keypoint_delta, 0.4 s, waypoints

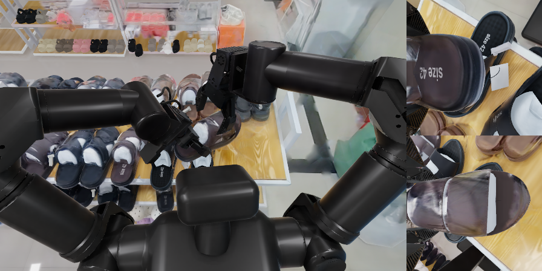R 16 604 397, -26 95 -17, 57 0 -82, 103. L -6 692 382, 39 88 26, -57 0 82, 89. Camera 845, 0 86 51, 100 0 0

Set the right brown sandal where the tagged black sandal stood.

R499500500499500504504500496 L502472500518498475479500532
